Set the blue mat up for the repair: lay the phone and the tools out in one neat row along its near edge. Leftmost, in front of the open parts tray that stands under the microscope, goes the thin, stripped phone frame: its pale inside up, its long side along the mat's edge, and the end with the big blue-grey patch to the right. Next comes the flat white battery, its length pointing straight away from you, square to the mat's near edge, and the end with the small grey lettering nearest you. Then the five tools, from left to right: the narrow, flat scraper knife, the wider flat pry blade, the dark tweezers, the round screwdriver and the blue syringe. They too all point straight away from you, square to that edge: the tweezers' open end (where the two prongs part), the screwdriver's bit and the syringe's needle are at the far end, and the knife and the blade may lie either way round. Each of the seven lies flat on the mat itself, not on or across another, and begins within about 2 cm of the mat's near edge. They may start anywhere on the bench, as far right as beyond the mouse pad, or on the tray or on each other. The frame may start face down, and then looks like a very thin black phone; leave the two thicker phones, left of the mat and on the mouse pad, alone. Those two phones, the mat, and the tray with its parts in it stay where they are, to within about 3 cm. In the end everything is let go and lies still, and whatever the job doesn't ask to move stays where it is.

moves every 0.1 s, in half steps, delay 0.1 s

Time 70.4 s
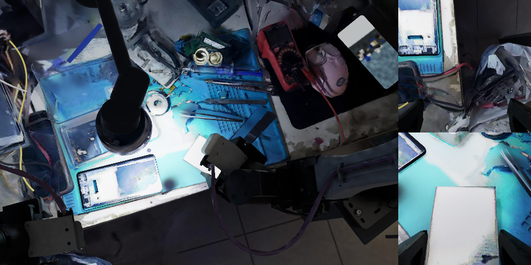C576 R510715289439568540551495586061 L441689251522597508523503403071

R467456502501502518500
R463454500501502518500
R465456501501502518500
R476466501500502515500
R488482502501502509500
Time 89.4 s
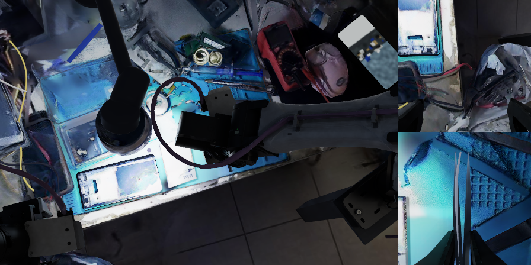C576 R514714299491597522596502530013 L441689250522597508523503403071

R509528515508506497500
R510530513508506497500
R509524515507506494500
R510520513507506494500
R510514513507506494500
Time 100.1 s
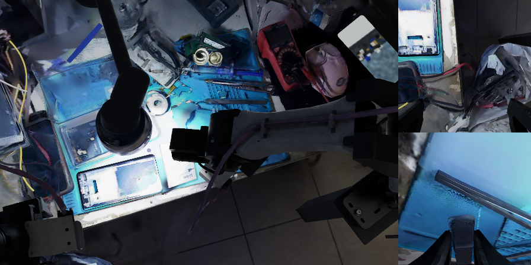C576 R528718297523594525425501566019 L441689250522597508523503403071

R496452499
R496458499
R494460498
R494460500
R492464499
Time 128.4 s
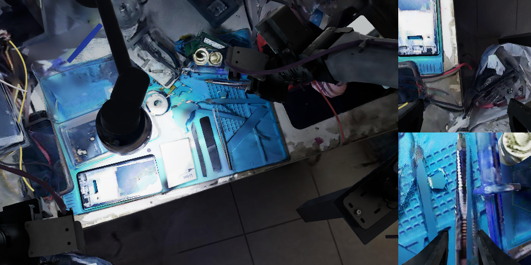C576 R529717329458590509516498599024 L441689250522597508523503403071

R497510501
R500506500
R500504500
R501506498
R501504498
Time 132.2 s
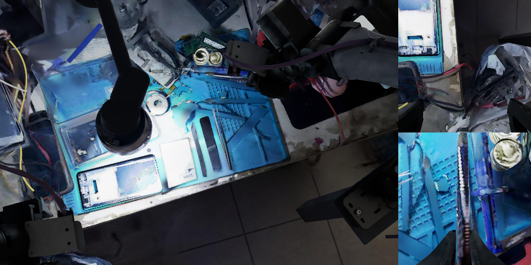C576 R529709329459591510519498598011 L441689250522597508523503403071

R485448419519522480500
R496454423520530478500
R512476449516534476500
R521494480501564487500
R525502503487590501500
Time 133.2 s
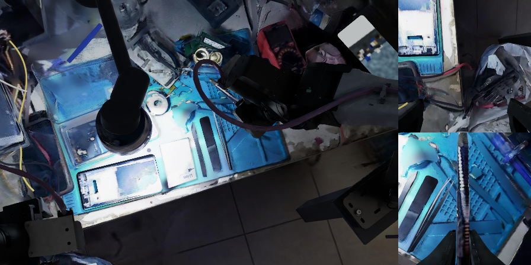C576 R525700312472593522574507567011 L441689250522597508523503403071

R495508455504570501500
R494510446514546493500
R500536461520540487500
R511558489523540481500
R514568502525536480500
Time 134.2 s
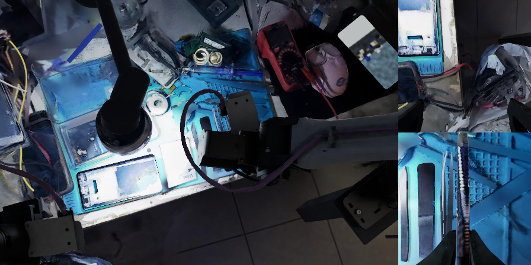C576 R521710299486592536596504527011 L441689250522597508523503403071

R517536516512504492500
R520540515513502490500
R520536515511502489500
R523536513511502489500
R521534513510502491500
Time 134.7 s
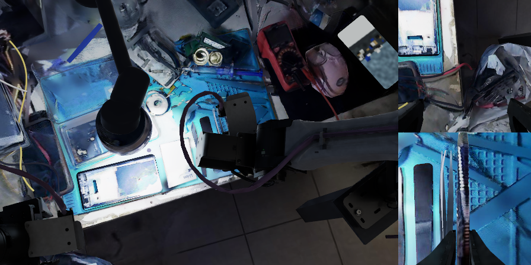C576 R521713299486592537596504527011 L441689250522597508523503403071

R523536513510502491500
R523532513511502489500
R523526513511502489500
R523522513511502489500
R523520513511502489500
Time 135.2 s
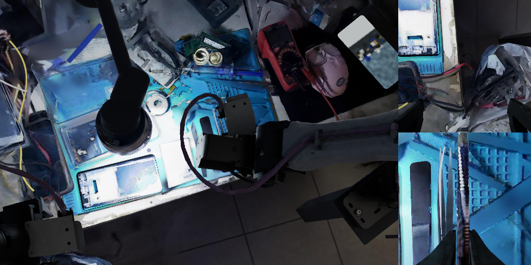C576 R520715299485592537596505527011 L441689250522597508523503403071

R524520514511502489500
R525520512511502489500
R522518511510502491500
R514510508507502494500
R505502504
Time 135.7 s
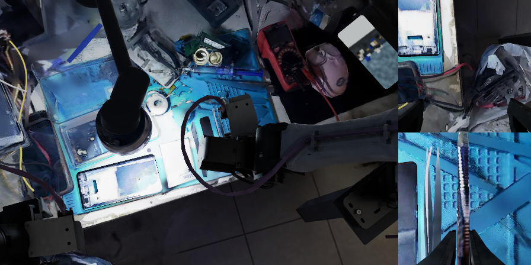C576 R523718301489591540597500526011 L441689250522597508523503403071

hold
hold
hold
hold
R501500498498500499514
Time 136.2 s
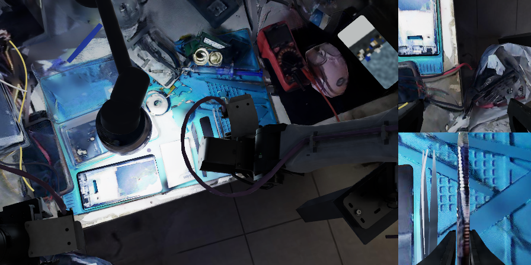C576 R523718301489590542597499526011 L441689250522597508523503403071

R501500498498500499510
R501500498498500499506
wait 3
R489484500500500504500
R480468501501500509500
R478450502500500511500
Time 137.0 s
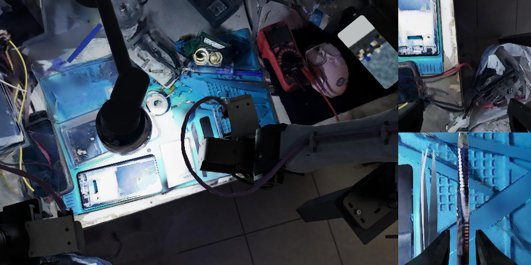C576 R523718301490590542597499526022 L441689250522597508523503403071

R474434500501500513500
R491436527493494508500
R511448552483490500500
R528462565479486494500
R522466569474480494500
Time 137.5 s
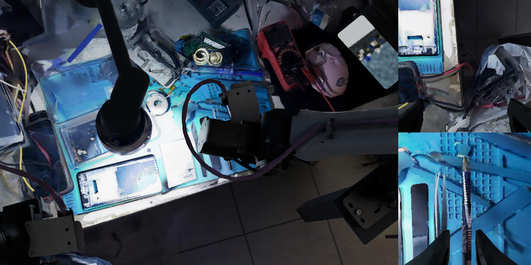C576 R524710309489592537597502524022 L441689250522597508523503403071

R507462563472472500500
R495460556474470505500
R489470532489434496500
R490484504500398483500
R490492487510370474500
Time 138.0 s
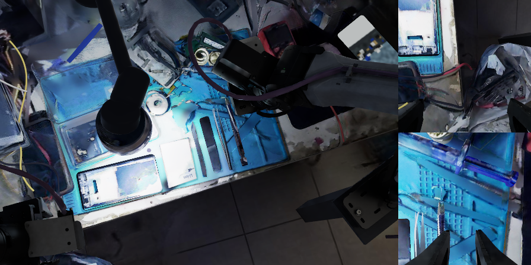C576 R527705321487596526593502537022 L441689250522597508523503403071

R489490491516358472500
R486490497520352471500
R486490497520350471500
R490480526508384486500
R493472555493420495500
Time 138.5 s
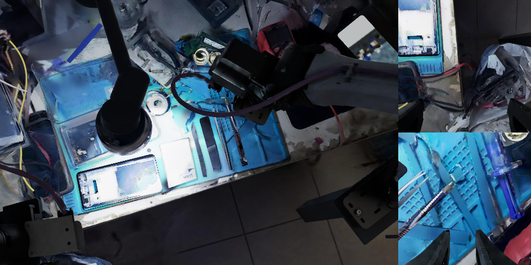C576 R527706319487596523537483591022 L441689250522597508523503403071

R494466569485450505500
R494472564481464505500
R494478541478466506500
R495484528476470506500
R496486522478476506500
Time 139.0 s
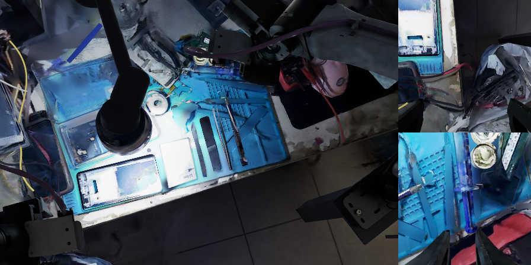C576 R527701334483598514514488598022 L441689250522597508523503403071

R498486516483480506500
R496488509484484507500
R492496499489486506500
R491506496491490505500
R490512494493492506500
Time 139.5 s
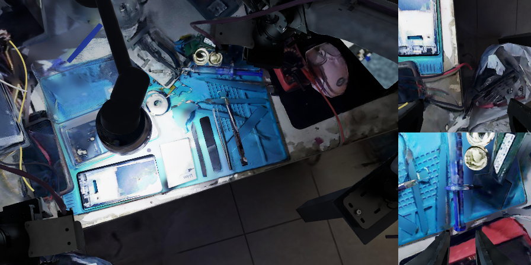C576 R528700338482598506506495600022 L441689250522597508523503403071

R489514496493494506500
R489518496495494507500
R489518496495494507500
R491514494495494507500
R489508496495494507500
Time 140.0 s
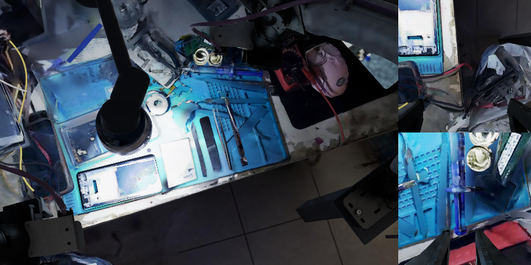C576 R528702338482598505506496600022 L441689250522597508523503403071

R491506494495496507500
R491506494496496505500
R491506494496496505500
R493506495496496505500
R495504496
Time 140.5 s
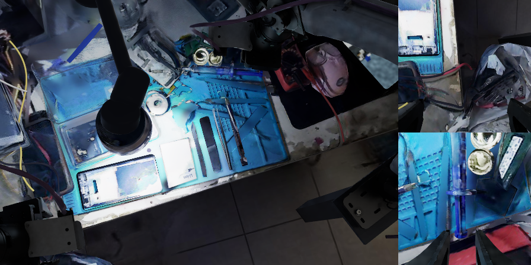C576 R527702337480598504504497600022 L441689250522597508523503403071

hold
hold
hold
hold
hold
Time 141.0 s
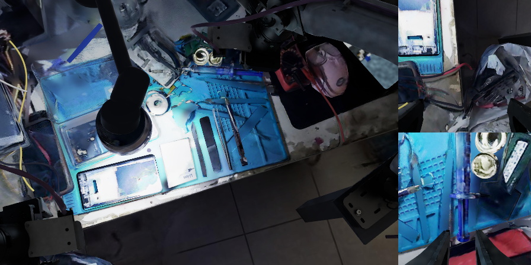C576 R526703337479598503503498600022 L441689250522597508523503403071

R500524500501502498518
R497544501501502498518
R498556499501502498511
R495540502
R491526507
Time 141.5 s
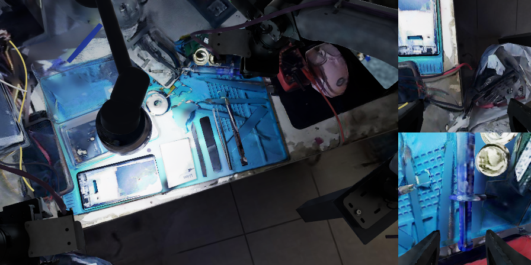C576 R527711336481598500503500600039 L441689250522597508523503403071

R487520510505502504500
R491522507
R494524504
R495520502
R494518504
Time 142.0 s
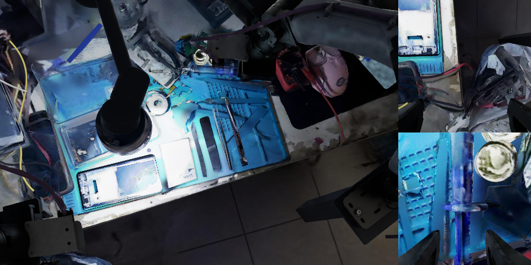C576 R526715337479598502503499600039 L441689250522597508523503403071

R495518502
R495518502
R496512500
R496506500
hold
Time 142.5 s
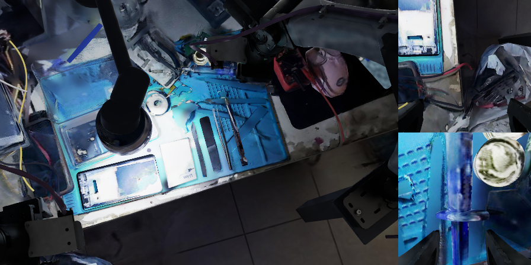C576 R526717337479598502503498600039 L441689250522597508523503403071

hold
hold
hold
R501502498501504498495
R501502498501502498495
R500500500501502498490
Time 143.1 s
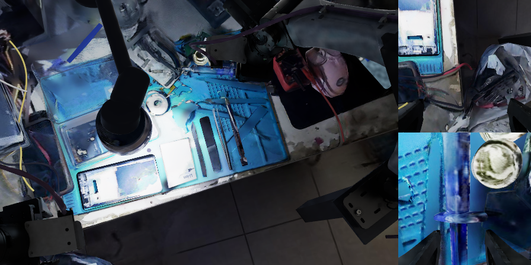C576 R526718338479598503504498600037 L441689250522597508523503403071

R500500500501500498490
R500500500501500498490
R500500500500500500490
R500500500500500500490
R499498502500500500490
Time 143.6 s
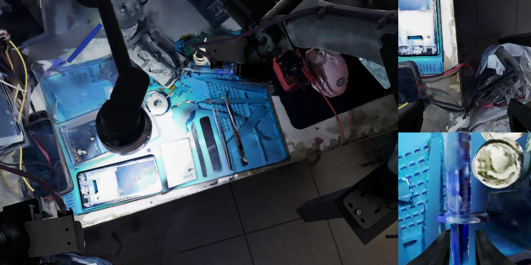C576 R526718337479598503505498600017 L441689250522597508523503403071

R499498502500500500492
R500498500500500500492
R499498502500500500495
R499498502500500500495
R500482500500500500505
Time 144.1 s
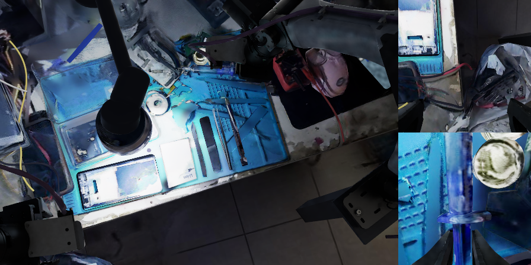C576 R526718337479598503505498600016 L441689250522597508523503403071

R500466500
R500450500
R497434503
R496440505
R497450503505500504500
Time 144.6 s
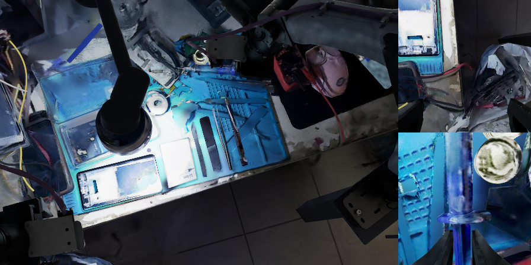C576 R526714337481598501505500600016 L441689250522597508523503403071

R497464501505500504500
R497470503505500504500
R494470504504500506500
R493470506506500507500
R493472506506500507500
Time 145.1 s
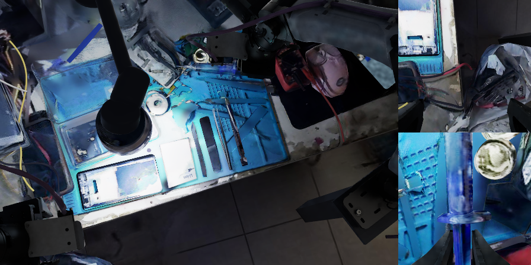C576 R527712337482598501505500600016 L441689250522597508523503403071

R493480506504500506500
R495492502
R497500501
hold
hold
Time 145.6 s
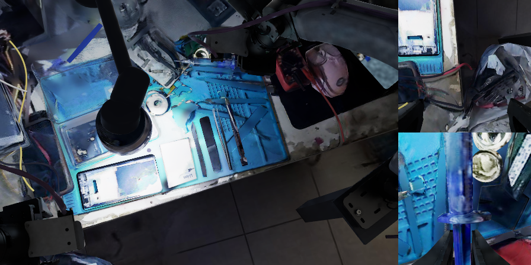C576 R526709337479598503505498600016 L441689250522597508523503403071

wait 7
R504500480498516499500
R507496462498532499500
R511492446499546497500
R515488441501554498500
R515484448504560500500
R518488451505564498500
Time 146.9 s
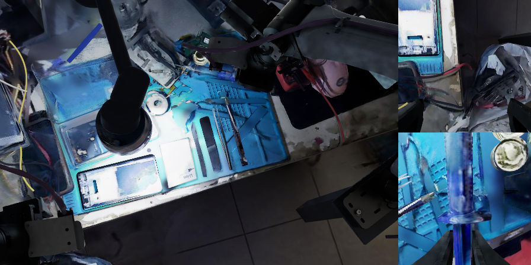C576 R526707327481598505527501596016 L441689250522597508523503403071

R519492454503566497500
R519494454503566497500
R522496455503566497500
R525496454503566497500
R524498456503568497500
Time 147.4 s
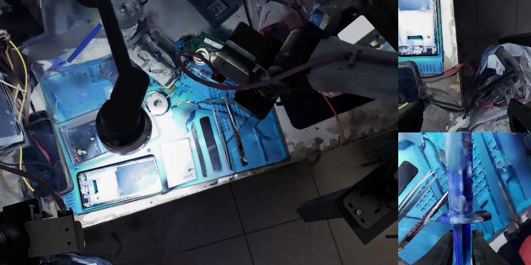C576 R527705317483598510555501583016 L441689250522597508523503403071

R526502457503568497500
R527508459502568494500
R531512461502568494500
R529518464504568495500
R531520467504568495500
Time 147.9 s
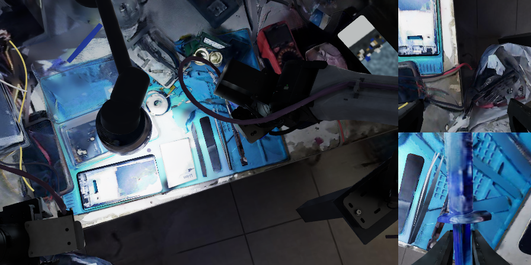C576 R528706305489599513583503555016 L441689250522597508523503403071

R526524472506568496500
R525526476506568496500
R524534488507550494500
R523542501507532494500
R520540510507518492500
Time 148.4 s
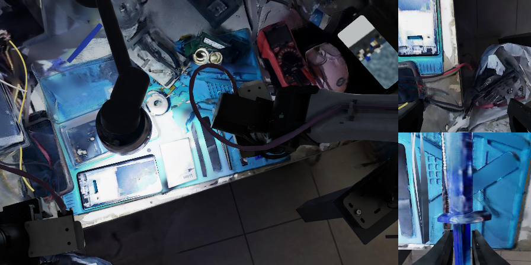C576 R530709299493599514596503526016 L441689250522597508523503403071

R517538511509510495500
R513532512509506495500
R513532512509504495500
R513530512509502495500
R514530512509502495500
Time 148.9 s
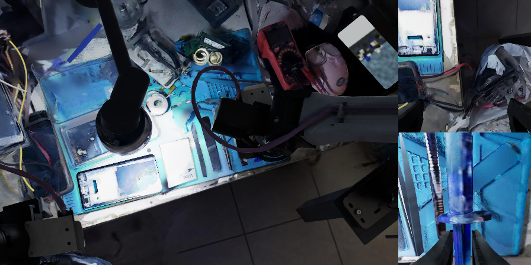C576 R530713299494599514597503522016 L441689250522597508523503403071

R515530510509502495500
R515530510509502493500
R515526510509502493500
R515520510509500493500
R517516511509500495500
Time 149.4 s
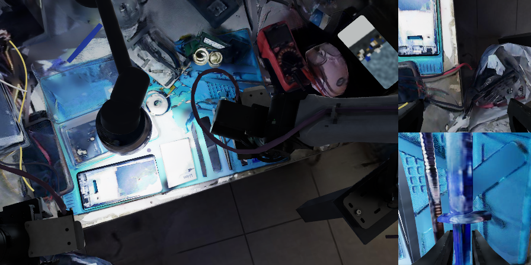C576 R530716299494599514598503522016 L441689250522597508523503403071

R518516509507500492500
R520516510507500492500
R518514509507500492500
R516514509507500494500
R510508506506500496500
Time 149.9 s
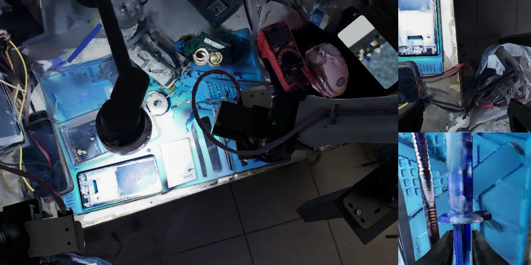C576 R532717300496599516598501522016 L441689250522597508523503403071

R505504504
hold
hold
hold
hold
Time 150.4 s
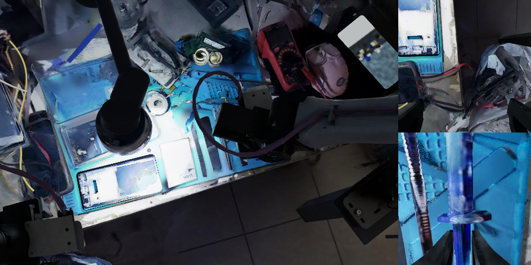C576 R532718301496598518598500522016 L441689250522597508523503403071

R501500498498500499514
R501500498498500499513
R501500498498500499509
hold
hold
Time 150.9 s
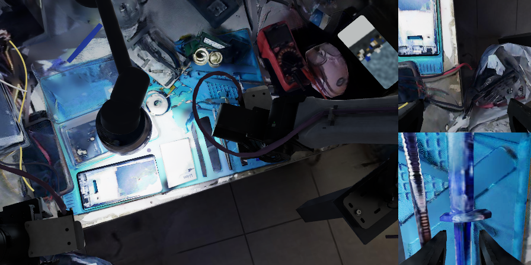C576 R532718300496598518598500522028 L441689250522597508523503403071

hold
R489484500500500504500
R479470504501500509500
R477452504502500512500
R474434505502500512500
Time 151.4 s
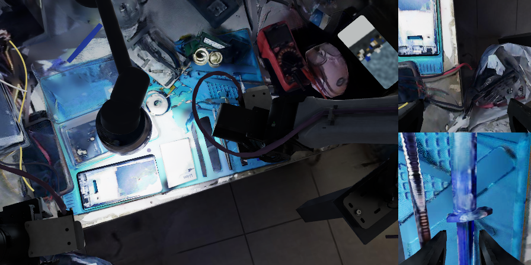C576 R532717301497598518598499522028 L441689250522597508523503403071

R506432513501500507500
R539438520499500502500
R571448527498498495500
R569462521497498492500
R572468518497494492500
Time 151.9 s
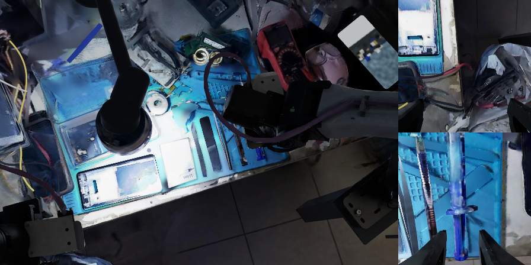C576 R537706305494598519598502519028 L441689250522597508523503403071

R573468521496494494500
R579460528497494497500
R564464524498494499500
R563464521498490499500
R566466522497490497500
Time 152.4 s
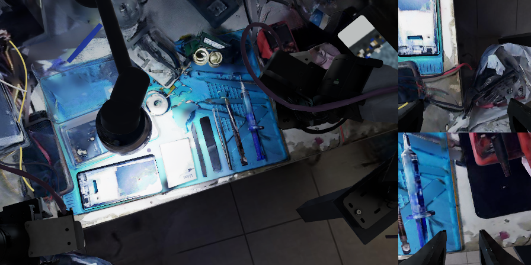C576 R549700311496598519598500519028 L441689250522597508523503403071

R573464527498492499500
R561466520498492499500
R550468516498488499500
R540472512498488499500
R533472513499490502500
